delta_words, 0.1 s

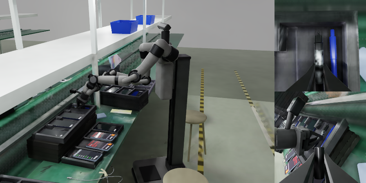R -355 643 1769, -62 35 -70, -40 63 67, 15. L -422 722 1650, -49 86 11, 23 1 97, 12. Base. Camera 883, 0 34 94, 100 0 0

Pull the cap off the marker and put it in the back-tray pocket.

R right 0 close 15 L right 1 down 7 tipaway 0 close 12
